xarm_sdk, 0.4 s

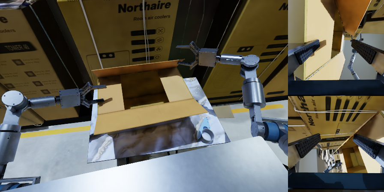R 690 -335 410, 66 70 -27, -19 -19 -96, 92. L 559 101 315, 29 -89 -35, 11 -33 94, 92. Base. Head -12 52. Camera 51 -12 893, 61 -12 -78, -20 -98 0
right.set_servo_cartesian([689.7, -335.0, 410.0, -105.8, 0.3, -43.7])
right.set_gripper_position(840)
left.set_servo_cartesian([559.1, 101.4, 315.0, 110.3, 0.3, 18.0])
left.set_gripper_position(838)
base.move(0.0, 0.0, 0.0)
head.move(-11.5, 51.6)

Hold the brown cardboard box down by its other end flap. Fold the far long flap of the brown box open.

right.set_servo_cartesian([755.6, -337.4, 428.6, -104.8, 0.6, -49.4])
right.set_gripper_position(846)
left.set_gripper_position(840)
head.move(-11.5, 51.5)
